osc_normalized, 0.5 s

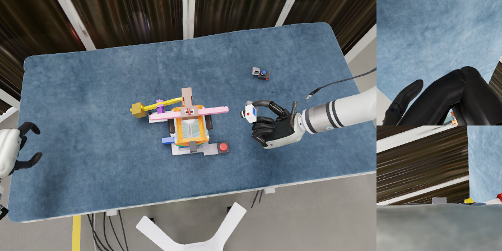R 390 -187 194, 89 45 -6, -19 24 -95, 16, tips -16 98 105, -35 115 133, -30 86 77, -42 86 60, -61 81 54. L 370 359 179, 32 -46 -83, 91 -9 40, 45, tips 12 89 118, 34 127 143, 31 83 84, 45 84 67, 61 81 58. Camera 147 10 760, 35 -5 -93, -14 -99 0

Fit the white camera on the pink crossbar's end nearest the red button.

[0.018, 0.109, -0.043, -0.272, -0.331, 0.357, 1.00, 0.000, 0.000, 0.000, 0.000, 0.000, 0.000, 0.000, 0.000, 0.000, 0.000, 0.000, 0.000, 0.000, 0.000, 0.000, 0.000, 0.000, 0.000, 0.000, 0.000, 0.000, 0.01, 0.000, 0.000, 0.000, 0.000, 0.000, 0.000, 0.000, 0.000, 0.000, 0.000, 0.000, 0.000, 0.000, 0.000, 0.000]
